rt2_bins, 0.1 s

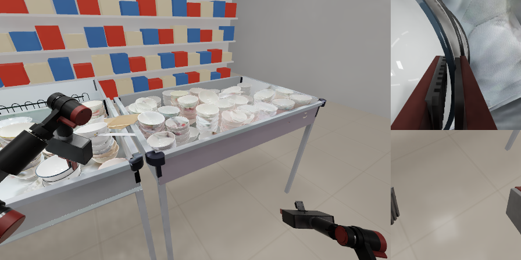R 615 -409 -115, 75 -1 -67, -2 -100 -1, 70. L 632 454 124, 20 29 -94, -15 -94 -32, 5. Base. Camera 100 -2 582, 87 0 -50, 0 -100 0

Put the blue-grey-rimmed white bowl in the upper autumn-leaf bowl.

0 128 128 128 128 128 128 0 128 129 128 128 128 128 181 128 128 128
